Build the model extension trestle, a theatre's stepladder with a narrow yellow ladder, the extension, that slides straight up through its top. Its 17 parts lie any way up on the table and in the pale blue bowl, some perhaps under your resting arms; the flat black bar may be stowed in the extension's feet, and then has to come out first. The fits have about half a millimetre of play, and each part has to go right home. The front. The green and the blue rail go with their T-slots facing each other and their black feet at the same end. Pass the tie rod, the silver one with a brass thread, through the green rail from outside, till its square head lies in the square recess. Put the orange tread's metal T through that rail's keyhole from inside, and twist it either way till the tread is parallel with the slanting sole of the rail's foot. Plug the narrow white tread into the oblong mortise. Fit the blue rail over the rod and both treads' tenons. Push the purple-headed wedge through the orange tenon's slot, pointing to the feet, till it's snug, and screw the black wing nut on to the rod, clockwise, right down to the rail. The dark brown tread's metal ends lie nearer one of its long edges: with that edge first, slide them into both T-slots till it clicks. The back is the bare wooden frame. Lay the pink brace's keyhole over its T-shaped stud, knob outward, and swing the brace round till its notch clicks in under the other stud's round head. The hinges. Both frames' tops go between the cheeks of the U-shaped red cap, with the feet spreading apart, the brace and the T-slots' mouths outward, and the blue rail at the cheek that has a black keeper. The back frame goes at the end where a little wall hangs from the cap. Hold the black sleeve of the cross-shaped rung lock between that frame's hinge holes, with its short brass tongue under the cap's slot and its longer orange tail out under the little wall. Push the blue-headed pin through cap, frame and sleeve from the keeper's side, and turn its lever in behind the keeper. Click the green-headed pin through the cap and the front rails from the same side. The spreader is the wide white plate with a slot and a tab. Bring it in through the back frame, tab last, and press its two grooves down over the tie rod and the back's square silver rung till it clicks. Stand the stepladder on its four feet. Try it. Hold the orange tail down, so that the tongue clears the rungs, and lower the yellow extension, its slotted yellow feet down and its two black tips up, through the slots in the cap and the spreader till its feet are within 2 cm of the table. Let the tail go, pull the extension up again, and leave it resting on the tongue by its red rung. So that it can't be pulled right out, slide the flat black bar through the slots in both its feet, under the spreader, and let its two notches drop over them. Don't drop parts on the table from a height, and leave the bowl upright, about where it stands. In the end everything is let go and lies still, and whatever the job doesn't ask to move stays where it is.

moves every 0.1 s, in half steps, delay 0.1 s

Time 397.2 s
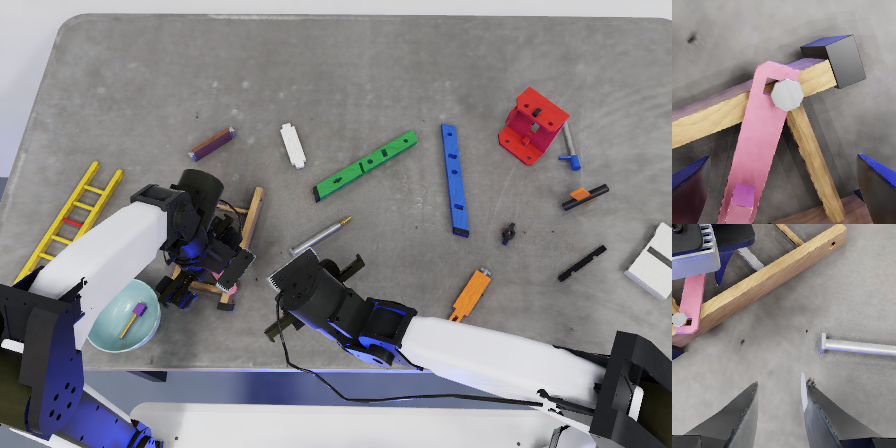C566 R481684308455572553577500564022 L444703316500600498444498417072

L504512501
L504514501499498496500
L505512503
L505506503
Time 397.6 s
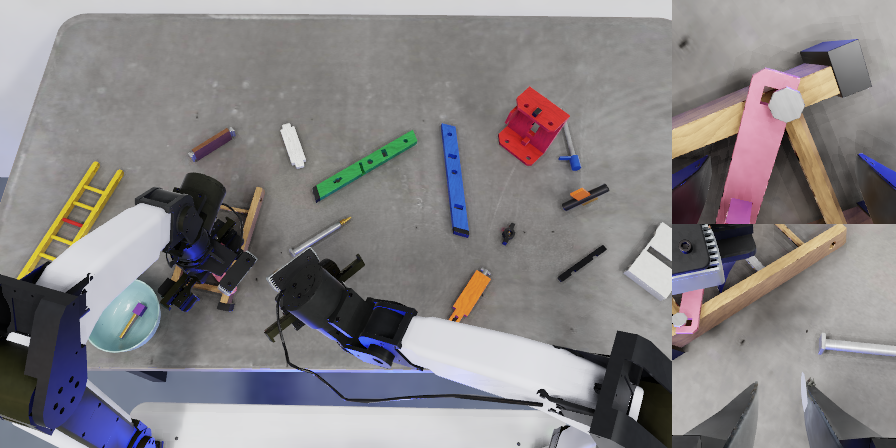C566 R481684308455572553577500564022 L444705316500600497444498417072

L503502503
L502500501501498498465
L502500501499498498465
L502500501499498498479
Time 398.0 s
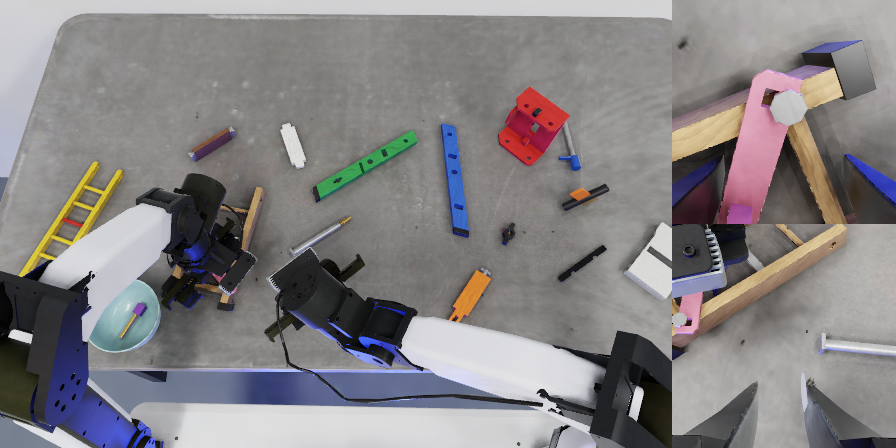C566 R481684308455572553577500564022 L444706315500600497445498417046

L505500503501498498492
L505498503501498498492
L503498503501498498492
L503500503
L503500503
L505498503
L503498503
L503500503
L505500503
L505498503
L503498503
L503500503
L505500503
L505498503
L503498503
L503500503
L505500503
L503498503
L503498503
L503500503
L503500503
L503498503
L505498503
L505500503
L503500503
L503498503
L505498503
L505500503
L503500503
L503498503
L505498503
L503500503
L503498503501498498519
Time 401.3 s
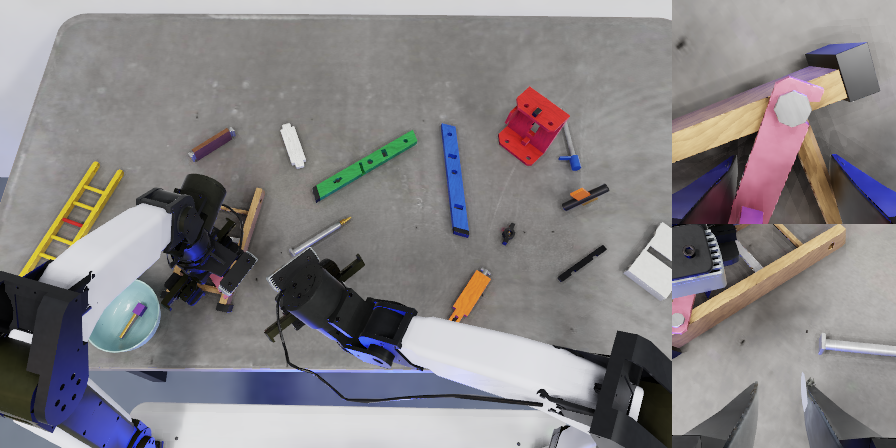C566 R481684308455572553577501564022 L444706315500600497445498417046

L505498503501500498519
L505500503501500498513
L503500503
L503498503
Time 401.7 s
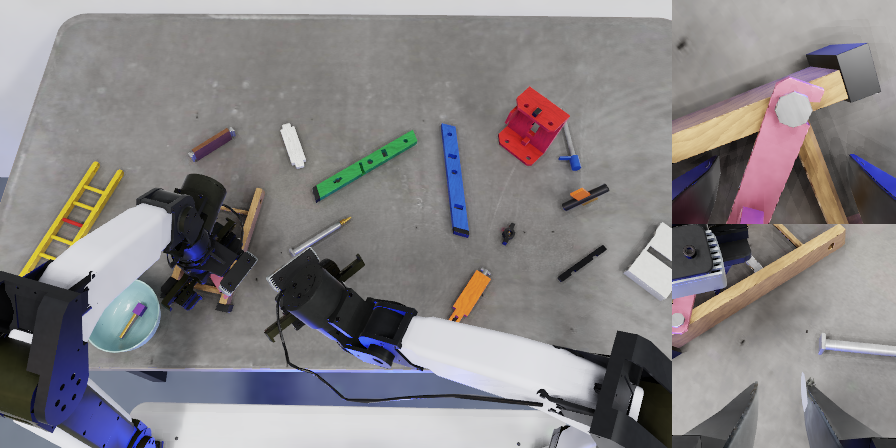C566 R481684308455572553577501564022 L444706316500600498445498417064

L503498503
hold
L503480503
L503460503
L503446503
L503444503
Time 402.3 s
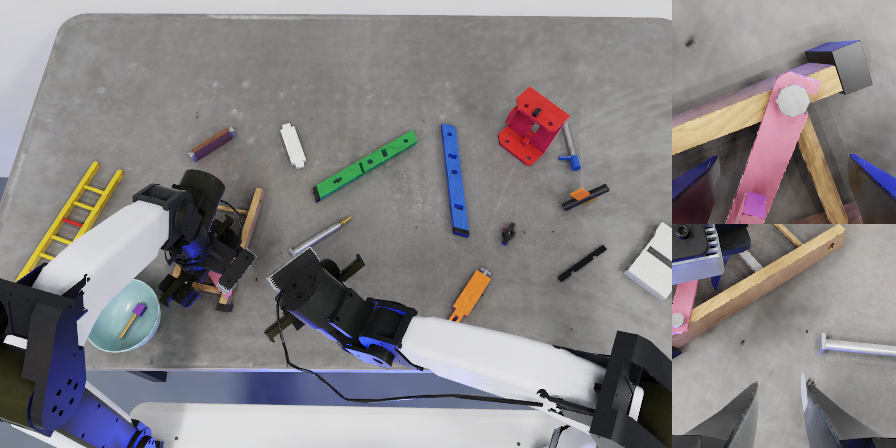C566 R481684308455572553577501564022 L444700316500600498445498417064

L502464499
L502484499
L502494501
L503494503
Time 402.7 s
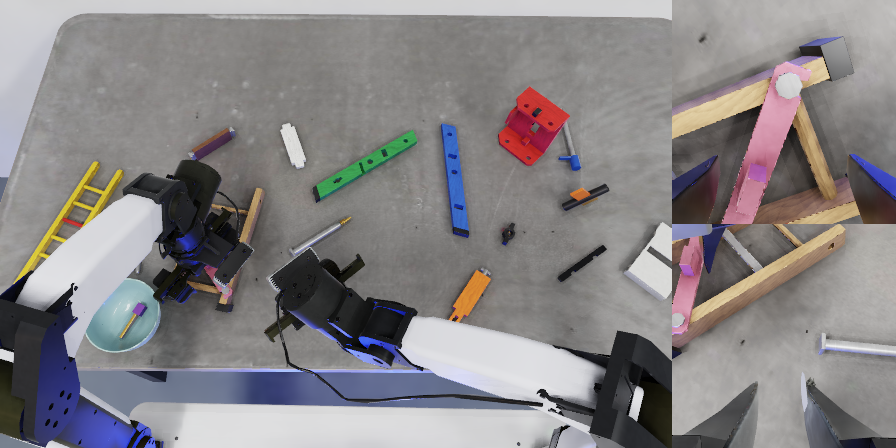C566 R481684308455572553577501564022 L444696316500600497445498417064

L503494503
L504494505
L504494505
L504494505
L504496505
L504496505
L501496504
L501496504
L503496503
L503496503
L503496503
L503496503
L503496503
L503498503
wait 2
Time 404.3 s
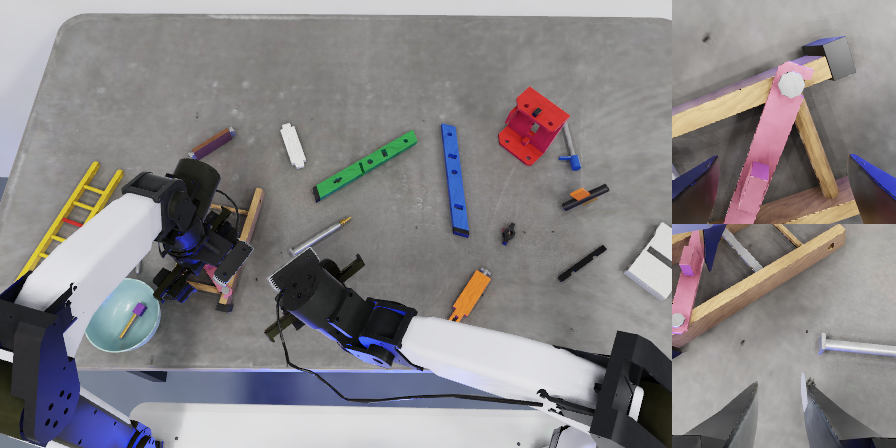C566 R481684308455572553577501564022 L445696316501600497445498417064

hold
R500494515480508501500
R502490529460518505500
R511492532449524504500
R516500520444526501500
R519504516444526501500
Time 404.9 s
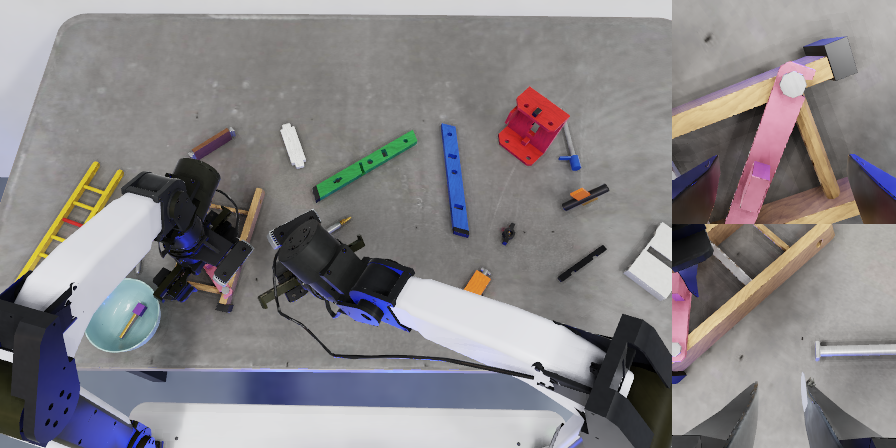C566 R481680315458582539584519552022 L445696316501600498445498417064

R520504513445528503500
R520506513445530503505
R520506513446532500505
R520510511446532500505
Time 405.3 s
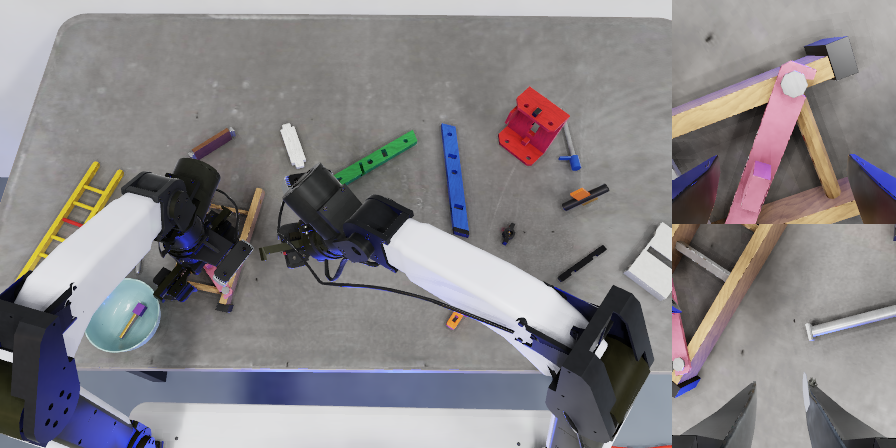C566 R483678320460590519590534527026 L445696316501600498445499417064

R520512511446532500500
R519514509446534500500
R517514510448534500500
R517518510448536500500
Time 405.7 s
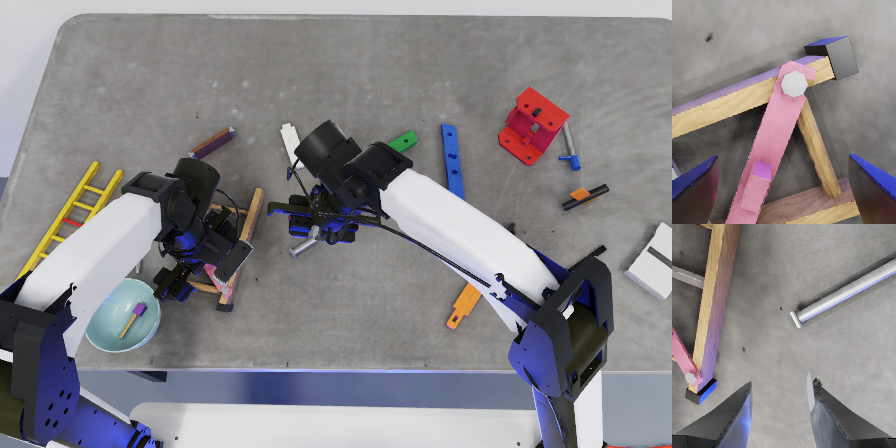C566 R486679326460591496591540492028 L445696316501600498445499417064

R518520512448536500500
R518524512448536500500
R516526512448536500500
R516528512448536500500
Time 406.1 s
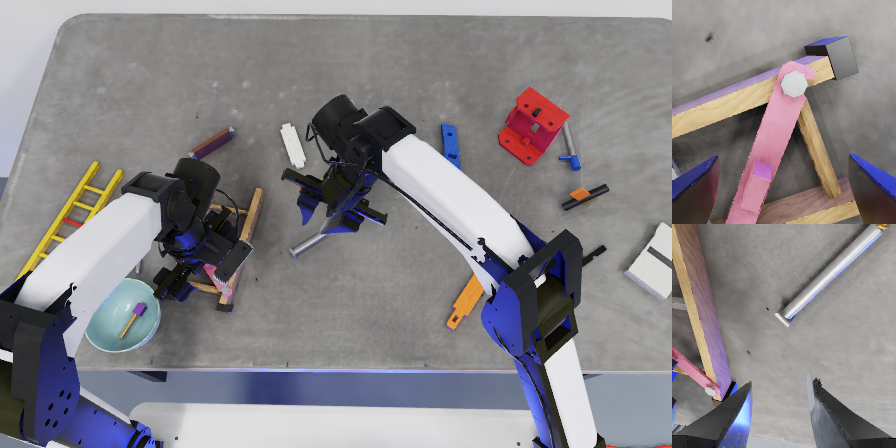C566 R488682331455587479585535461028 L445696316501600498445499417064

R516530512448536500500
R514534513448536500500
R511538511448536500500
R509544510448536498500
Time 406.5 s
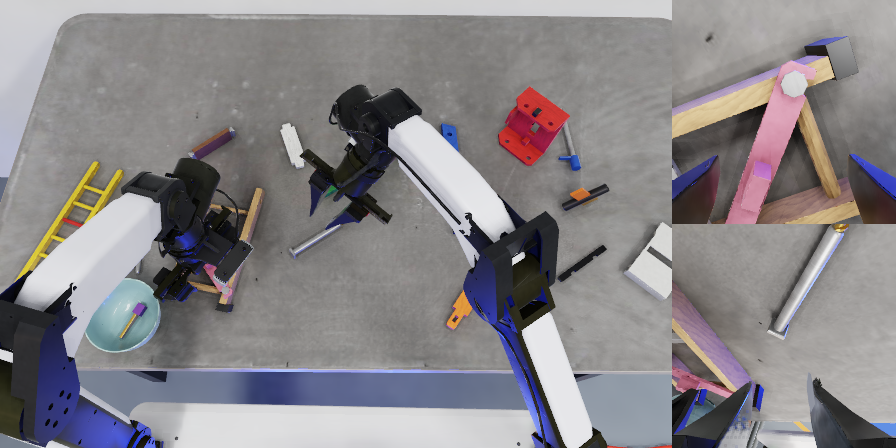C566 R489687335448579468574524438028 L445696316501600498445499417064

R509548510446538498500
R500552500454532498500
R490554493462524498500
R487534489479512498500
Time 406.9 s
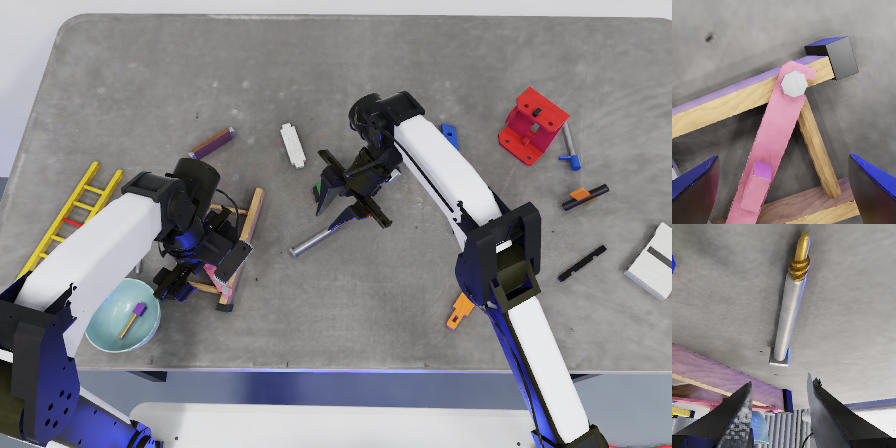C566 R490696338441570460560505420028 L445696316501600498445499417064

R493518490487506499500
R500506492493502498500
R500502492493502498500
R502502491495500497500
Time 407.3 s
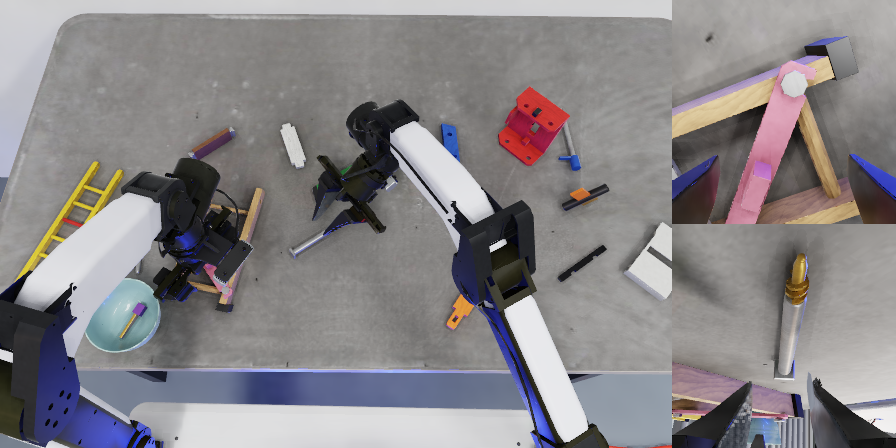C566 R489698338439568459558503419028 L445696316501600498445499417064

R502504491493500498500
R502504491493500498500
R501506489493500498500
R503508489493500498500
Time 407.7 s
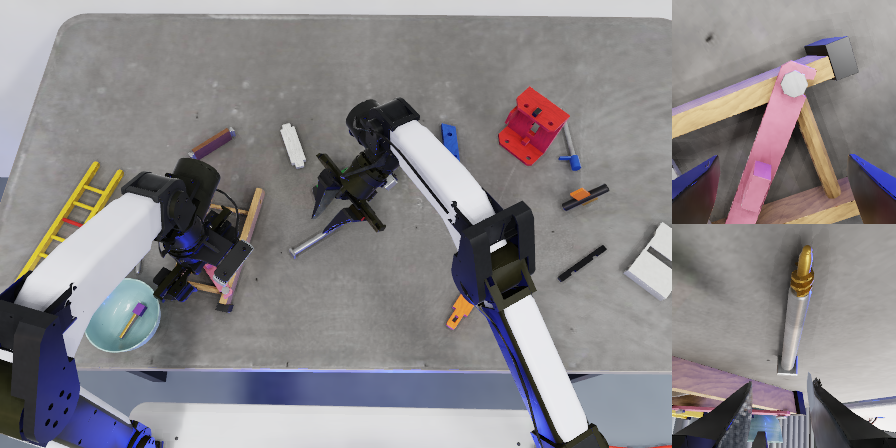C566 R489697338439568459558503419028 L445696316501600498445499417064

R503508489493500498500
R502506491
R502504491
R502504491
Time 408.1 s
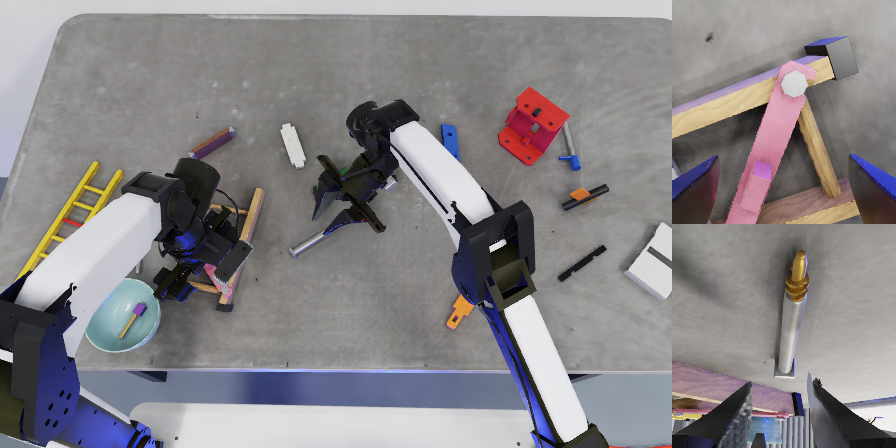C566 R489698338440568458558502419028 L445696316501600498445499417064

R502504491
R502504491
R502504491
R500502494
R500502494
R500502494
R502506493
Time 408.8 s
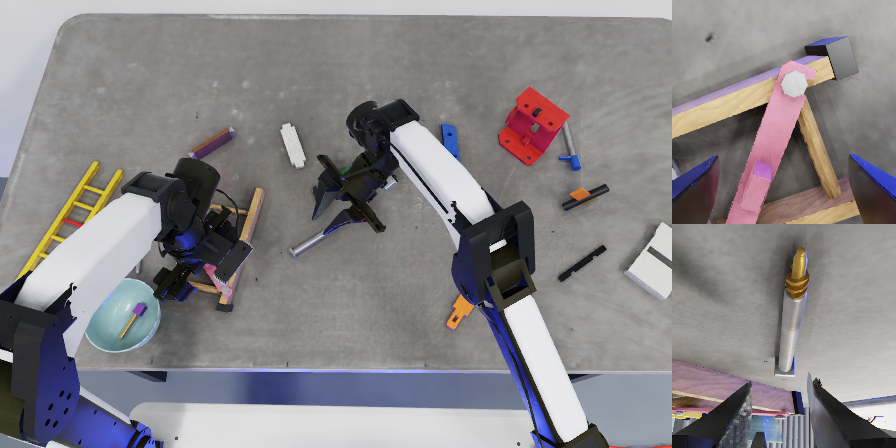C566 R489698338439568459558503419028 L445696316501600498445499417064

R502506493
R502506493
R502506493
R502506493
R502506493
R491518484495500497500
R481528476495502497500
R481522483
R481512491
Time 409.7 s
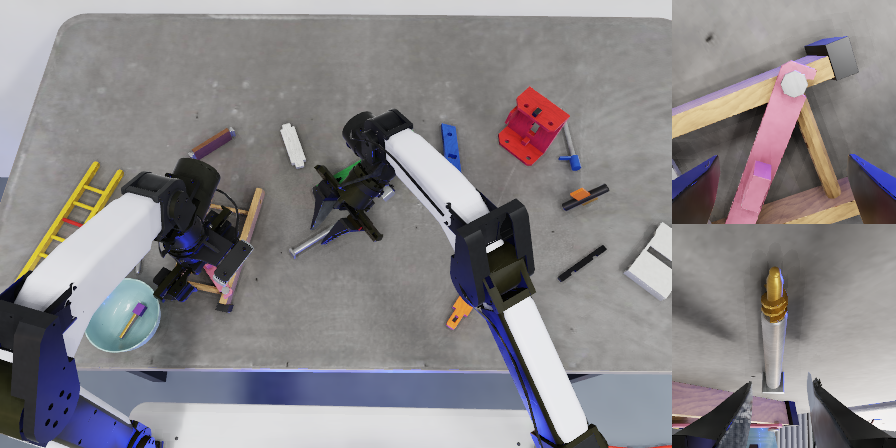C566 R487702334441568456559499419028 L445696316501600498445499417064

R484510494
R483512492
R485508490
R490504494
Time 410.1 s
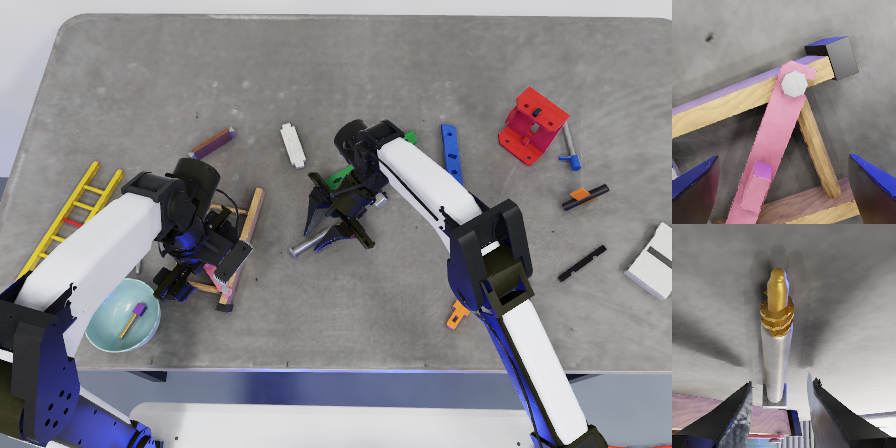C566 R484705332440568457558499419028 L445696316501600498445499417064

R490504494
R488506495
R488508493
R490506494
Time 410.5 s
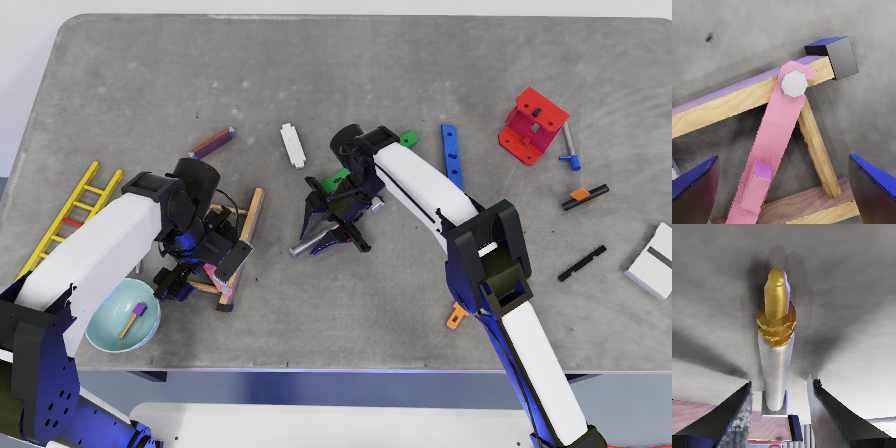C566 R482706331439567457558500418028 L445696316501600498445499417064

R495506497
R499506498
R499506498501500496472
R499506498501500496472
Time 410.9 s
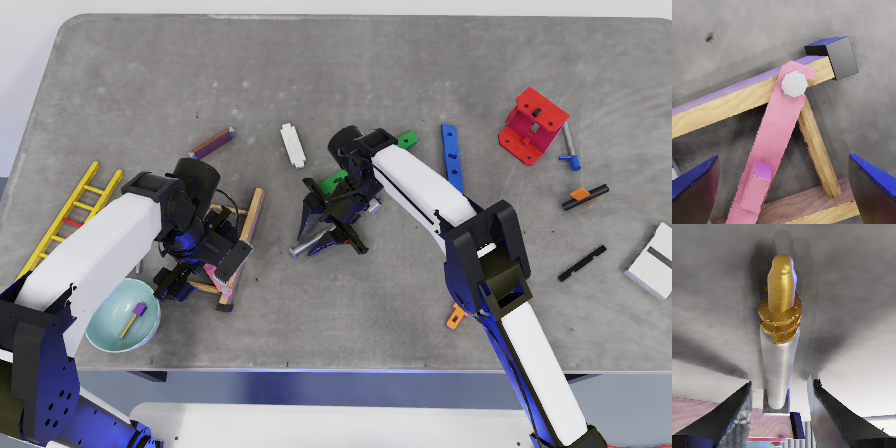C566 R482706331439567457558500418012 L445696316501600498445499417064

R500506500501500496485
R502506501501500496492
R502506501501500496492
R502506499501500496492
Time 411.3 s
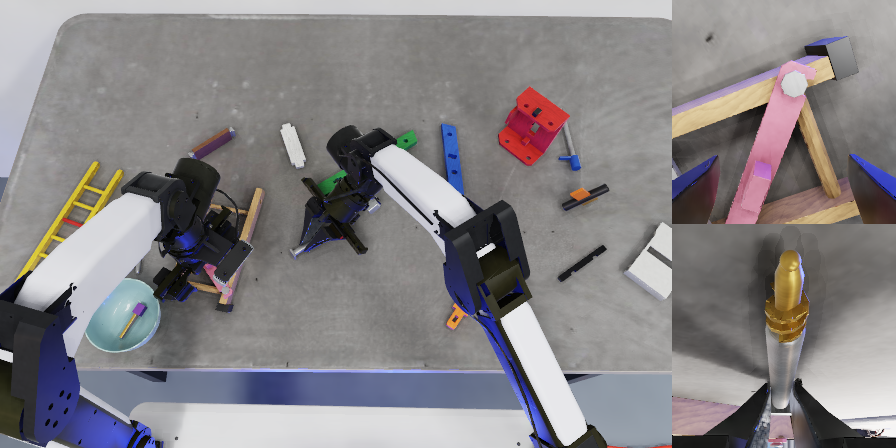C566 R482706331439567457558500418009 L445696316501600498445499417064

R502506499
R502506499
R502506499
R502506499
R502506499
R502506499
R502506499
R502504499
R502504499
R502504499
R502504499
R502504499
R502504499
R502504499
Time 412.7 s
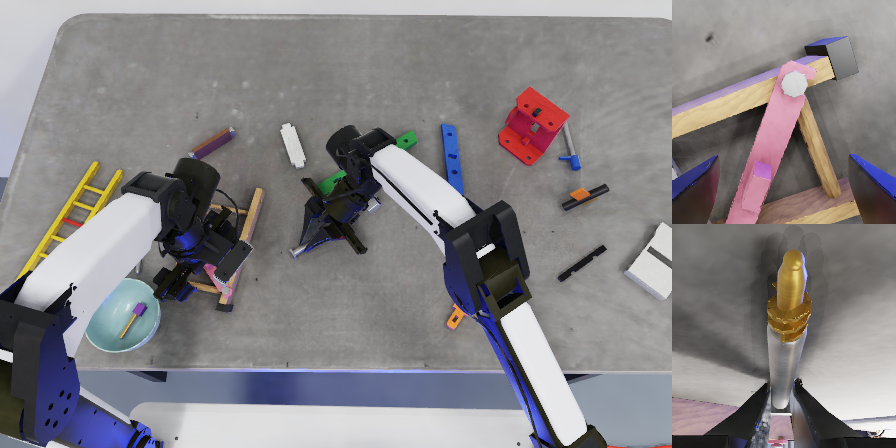C566 R482706331440568457558500418009 L445696316501600498445499417064

R502504499
R502504499
R502504499
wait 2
R502482499502498499492
R502458499
R508450500521486502492
R510446499538476510492
R508456500549470513492
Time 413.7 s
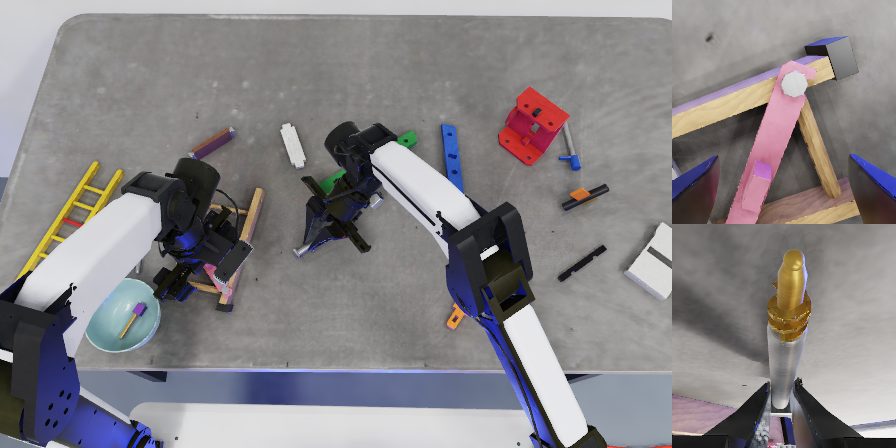C566 R485701330447577463565509425009 L445696316501600498445499417064

R506468500552466515492
R509476502553466512492
R511474503553464512492
R513472503553464512492
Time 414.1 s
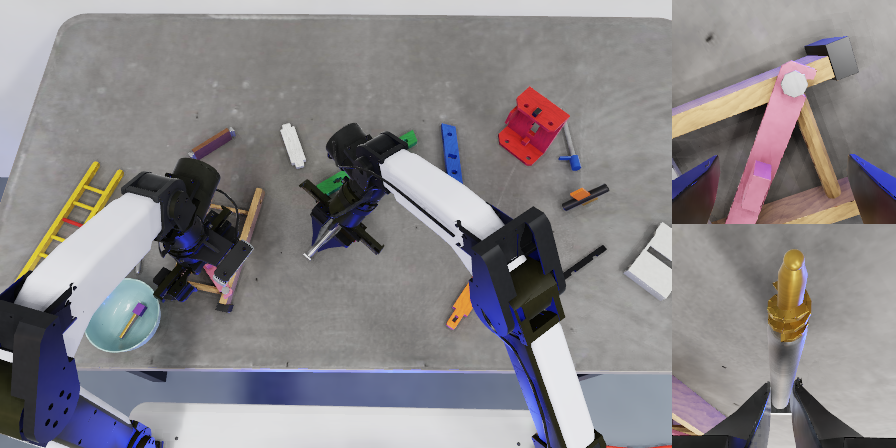C566 R489700329452585477578528443009 L445696316501600498445499417064

R513474501555464510492
R515474500554464508492
R515472500556462507492
R520472499555462505492
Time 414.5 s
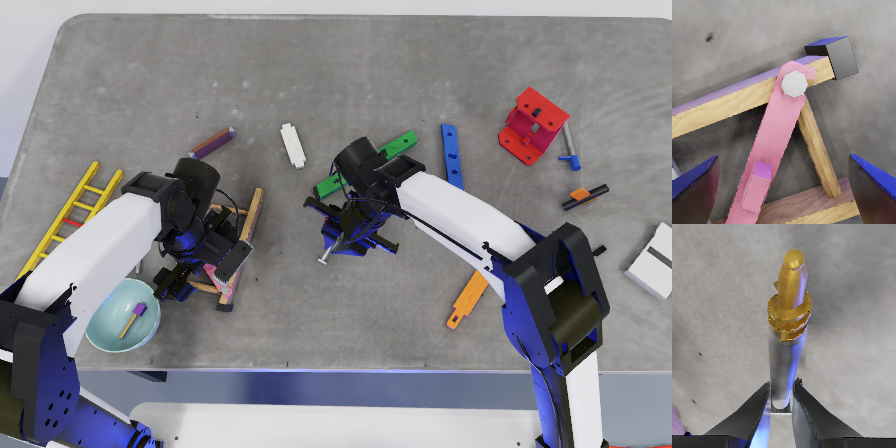C566 R496699326457590498588541477009 L445696316501600498445499417064

R522472498555464503492
R524472496554464502492
R524472496556464499492
R528472494555464497492
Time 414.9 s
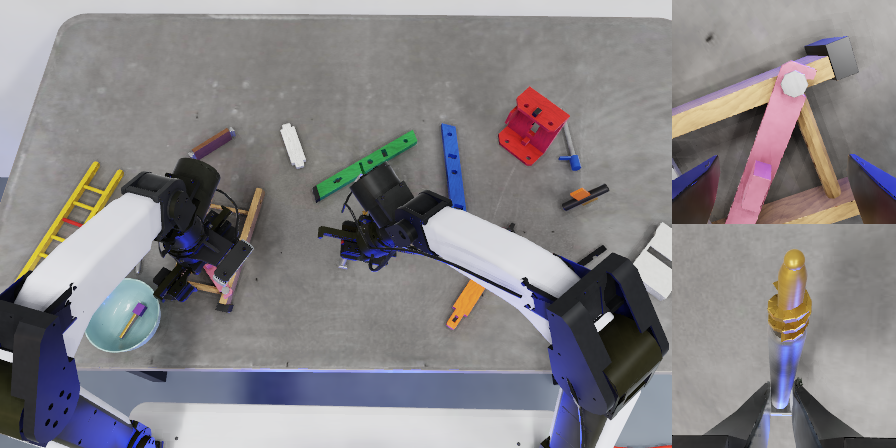C566 R504698323462590519592538508009 L445696316501600498445499417064

R529472494557466495492
R535474490556466493492
R534476488556466493492
R538480487555468489492
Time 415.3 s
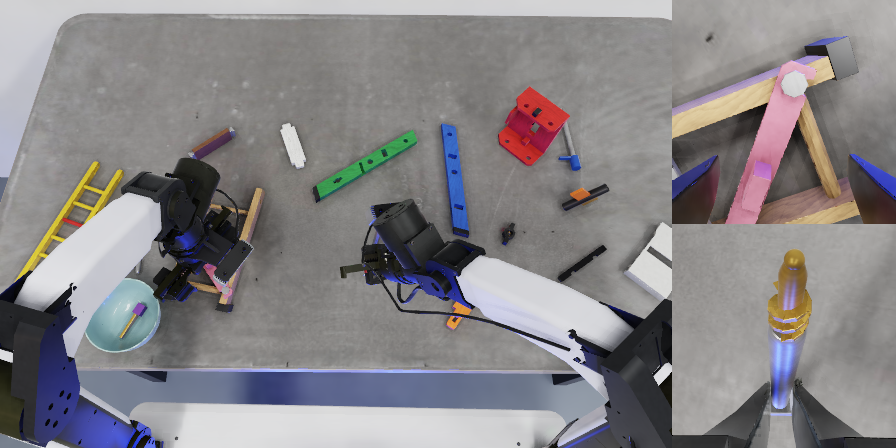C566 R513698319465586538592523532009 L445696316501600498445499417064

R540484487557470488492
R531496491547476491492
R519508495538480494492
R499498502523486502492
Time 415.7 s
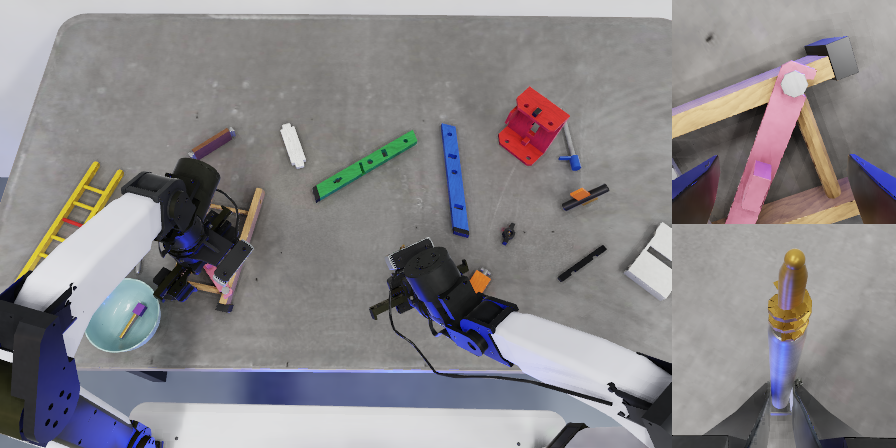C566 R524702315470577556588500547009 L445696316501600498445499417064

R485484506512490507492
R481480507507492509492
R482482503503492510492
R480482503503494510492
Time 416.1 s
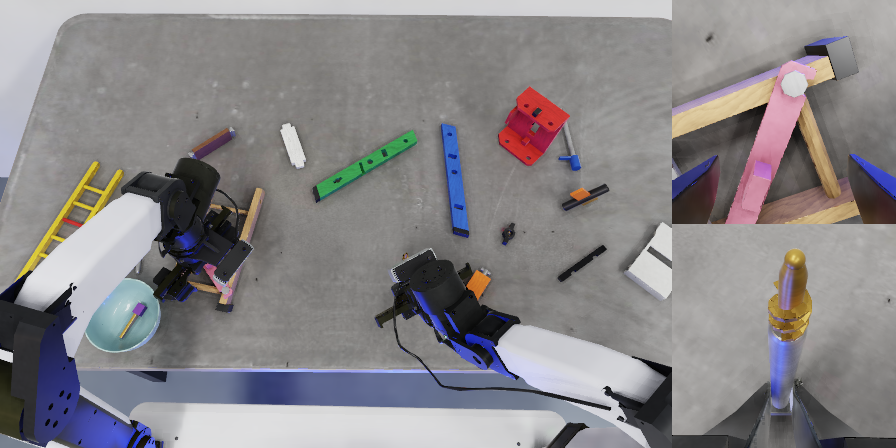C566 R524702316470575559588497548009 L445696316501600498445499417064

R480482503503494510492
R480482503503494510492
R482482503503492510492
R480482503503492510492
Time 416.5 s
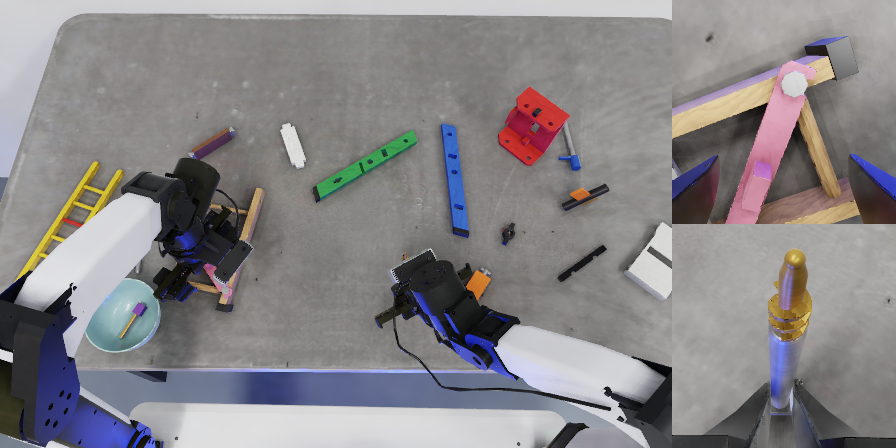C566 R524703316470575559588497548009 L445696316501600498445499417064

R480484503501494510492
R480484503501494510492
R480482503503492510492
R480482503503492510492
R480482503503494512492
R480482503501494512492
R480482503501494510492
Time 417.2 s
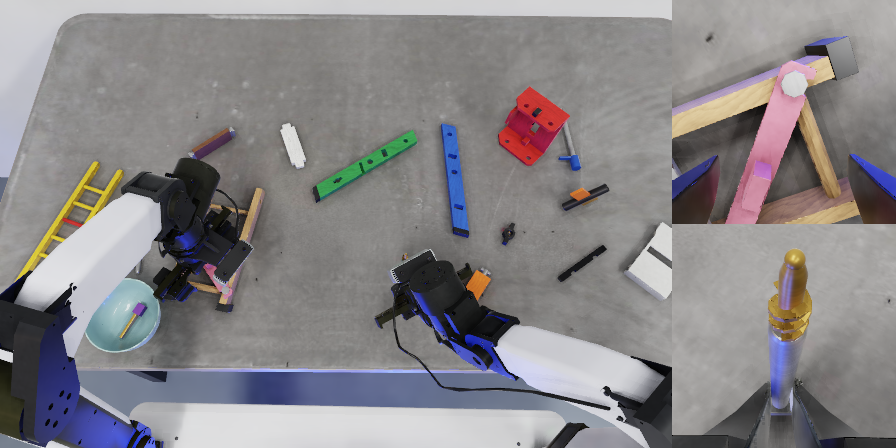C566 R524702316470575559588497548009 L445696316501600498445499417064

R482482503501492510492
R482482503503492510492
R480482503503492510492
R480484503501494510492
R480484503501494510492
R480482503501494510492
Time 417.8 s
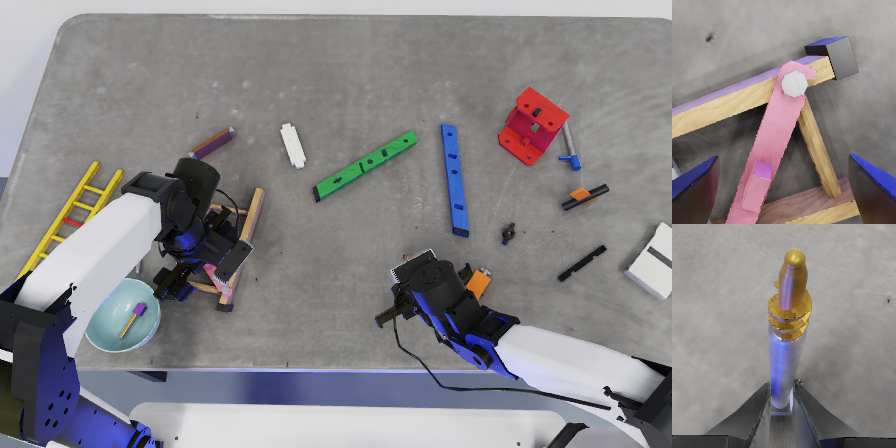C566 R525703316470575559588497548009 L445696316501600498445499417064

R480482503503492510492
R480482503503492510492
R480482503503494510492
R478484502501492512492
R474488505502490516492
R470490504504490515492
R471490506505490517492
R474488503502490514492
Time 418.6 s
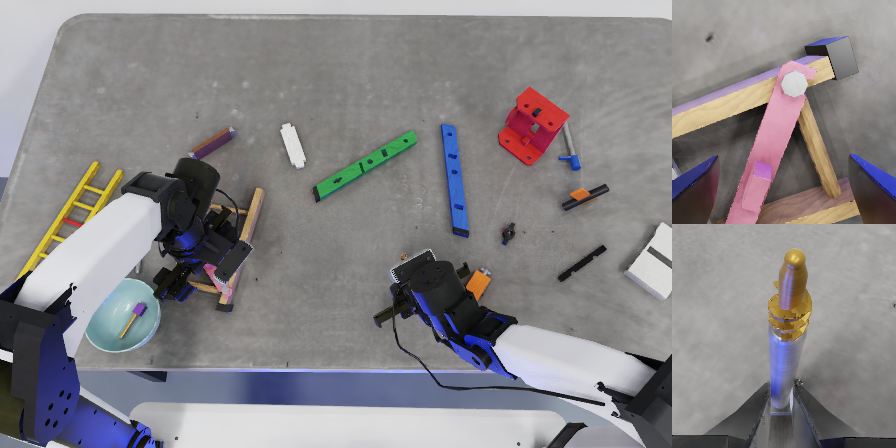C566 R523703317467572561587499549009 L445696316501600498445499417064

R479486500501490512492
R481488497498492509492
R481488497498492509492
R481488499498492509492
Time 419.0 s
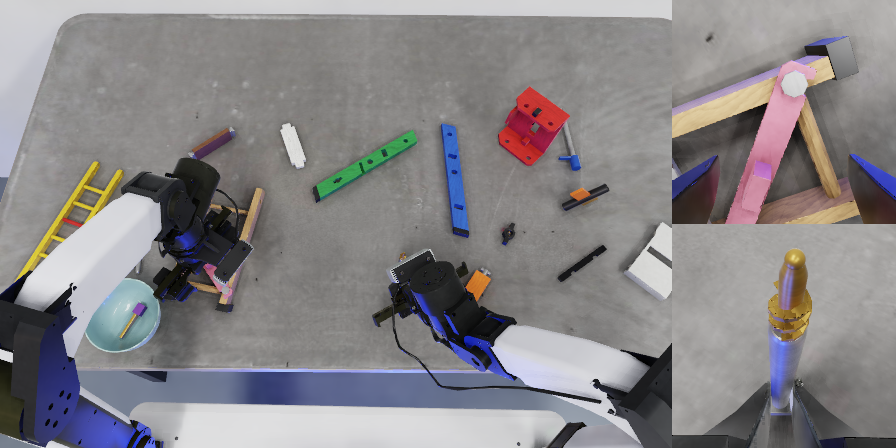C566 R523703317467572561587499549009 L445696316501600498445499417064

R482488497500490508492
R482488497500490508492
R481488497498492509492
R481488499498492509492
R483488498498492509492
R482488497501492510492
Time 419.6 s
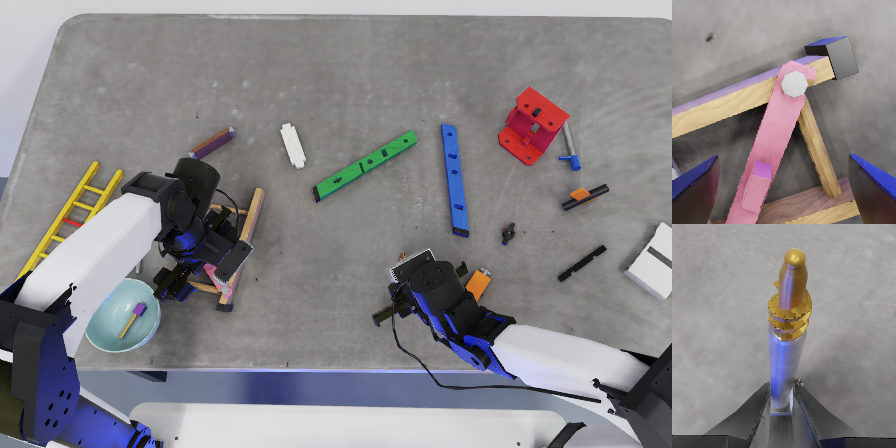C566 R523703317466572561587499549009 L445696316501600498445499417064

R482488497501492510492
R483488498498492509492
R483488498498492509492
R482488497498492509492
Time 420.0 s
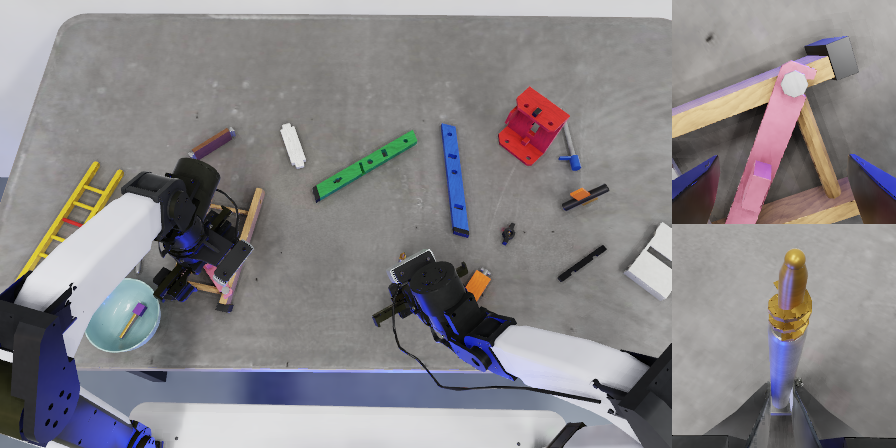C566 R523703317466572561587499549009 L445696316501600498445499417064

R482488497498492509492
R482488497500492508492
R483488498500492508492
R481488499498492509492
R481488499498492509492
R482488497498492509492
R482488497500492508492
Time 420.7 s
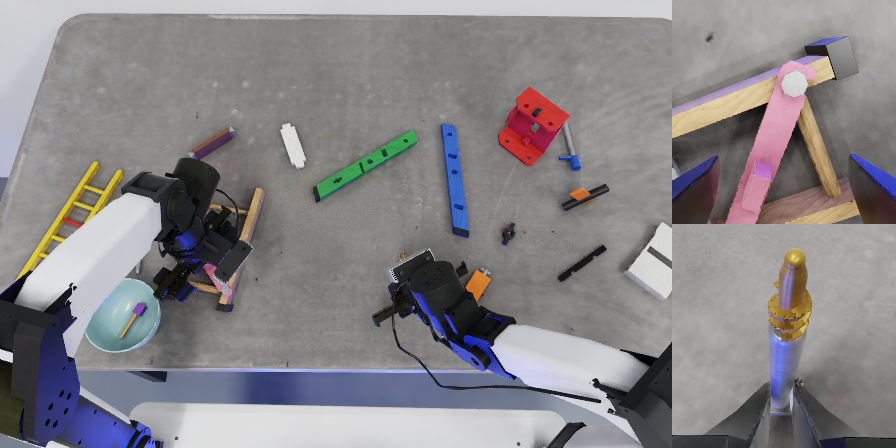C566 R523703317466572561587499549011 L445696317501600498446499416064

R483488498500492508492
R483488498500492508492
R482488497498492509492
R482488497499492511518 L523492529509482489500
R483488498498492509518 L548484559519464480500
R489472489500492508514 L566482581523454471496
R495456481501492510500 L571484582520452467500
R499450473501492510500 L570486580517452464491
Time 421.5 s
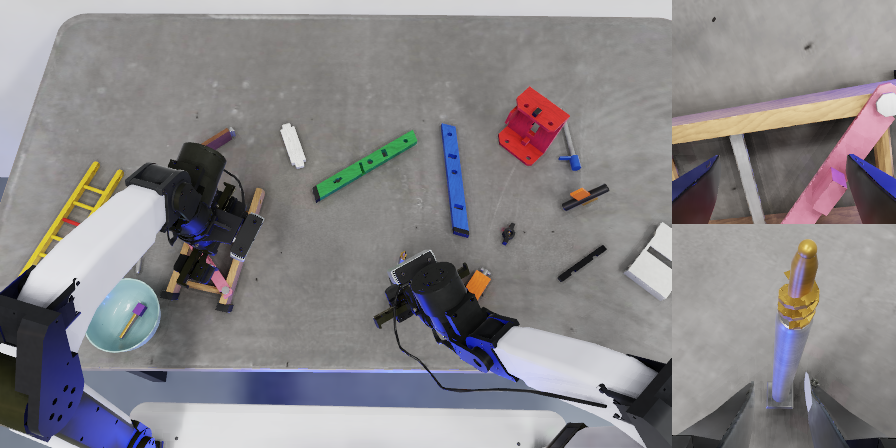C566 R524699315465571561587499550026 L456693330516598514471518406059

R502454468498492509500 L571488578516454462492
R496470478498492507500 L574490579515456458488
R489482491498494507500 L574492579514456455492
R484490496498494507500 L576496579511458451495
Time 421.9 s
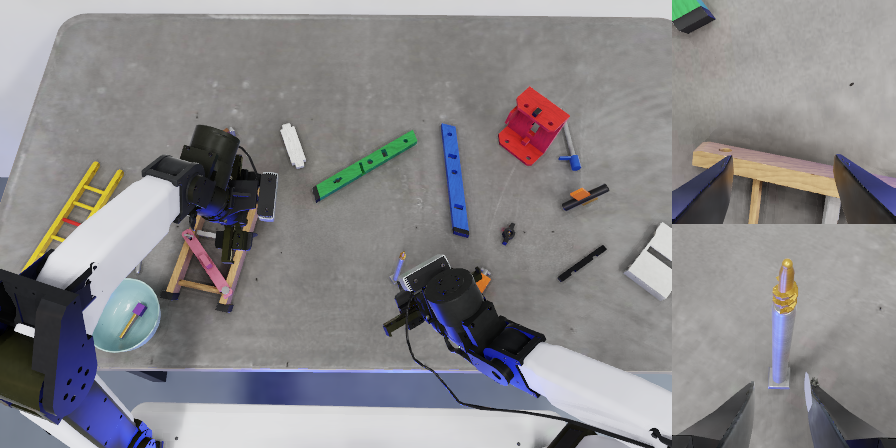C566 R526696311466572560586499551025 L469692343534589529504530405047

R483486498500494508500 L578498578509460450500
R482482501501494510500 L578502572505464449500
R482482501501494510500 L577502568504466447500
R482482501501494510500 L576504564503470443500
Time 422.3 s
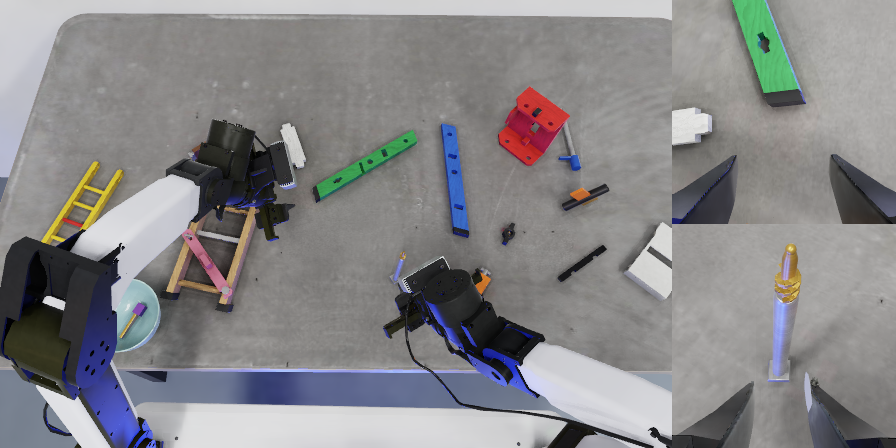C566 R526696311466573560586499551026 L480693354549578540531527409046

R482482501501494510500 L577508560500474442500
R482482501501494510500 L578520549496478441500
R482482501501494510500 L580526542494480441500
R485486500500494508500 L572526534494486456500
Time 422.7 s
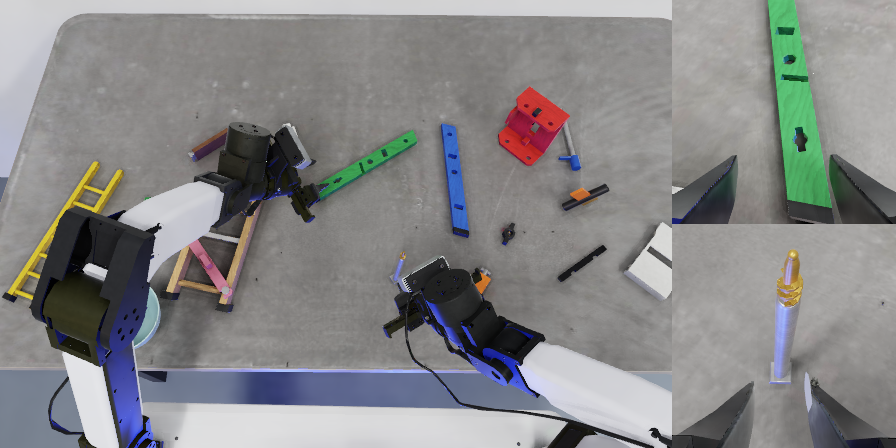C566 R525695311463572559585501552026 L496699364568556547552508415046

R492490502502498506500 L560522531496492470500
R496496501 L535508521500496484500
R497496503 L512500513504498491500
L502496508
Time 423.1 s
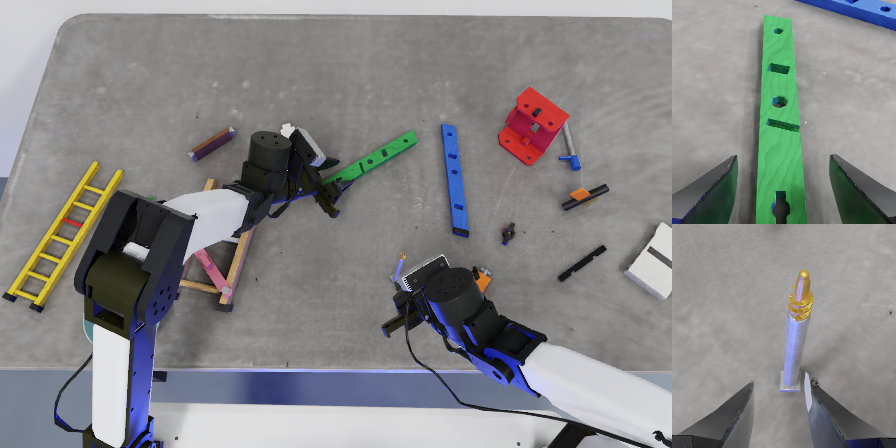C566 R524694311462571559585502552026 L502701366572550548555501416046

L502500506
L501502504
L501504504
L501504504
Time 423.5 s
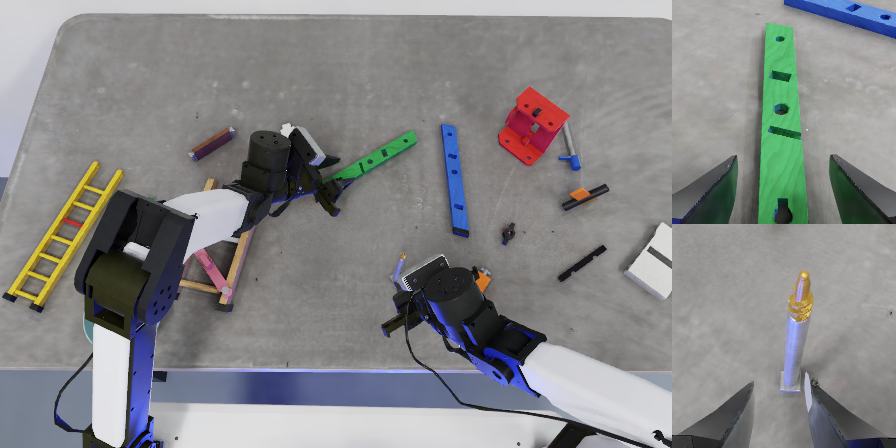C566 R524694311462571559585502552026 L502701366572550548555501416046

L501502504
L501502504
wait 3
L501502504
hold
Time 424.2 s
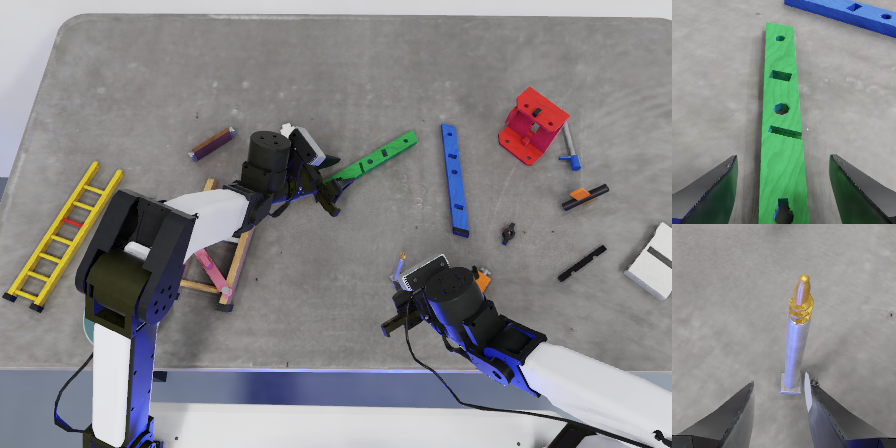C566 R524694312462571559585502552026 L502701367573549548555501416046

hold
hold
hold
L513510509
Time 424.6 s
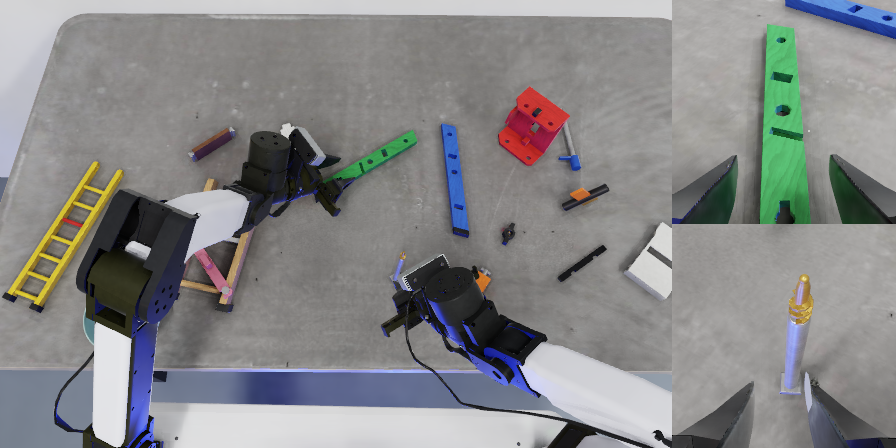C566 R524694312462571559585502552026 L503701367573549548555502416046

L523518516499498502500
L521516515
L518512512
L514512513
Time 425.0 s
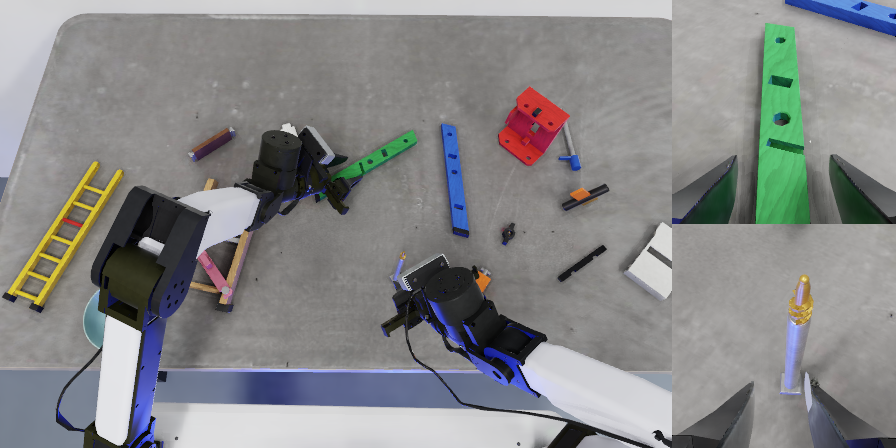C566 R524694312462571559585502552026 L507704370572549549555502416046

L513514511
L513512509
L508508508
L508508508
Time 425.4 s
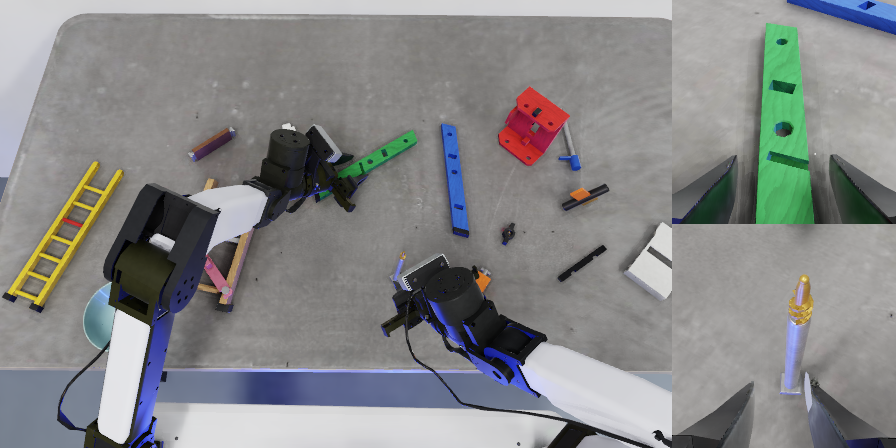C566 R524694312462571559585502552026 L509705372572549549555502417046

L508510508
L510510507
L507508504
L502504501
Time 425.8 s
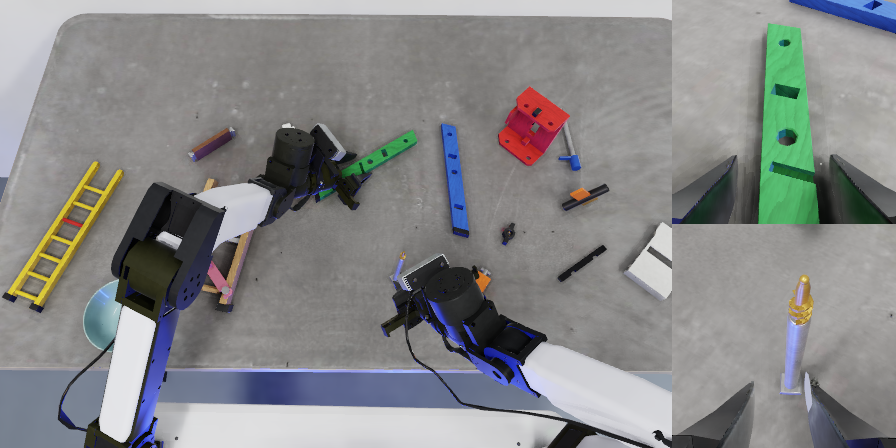C566 R524694312462571559585502552026 L511707372572550549555502417046

hold
L499502502500500500460
L499502502500500500460
L499502502500500500468
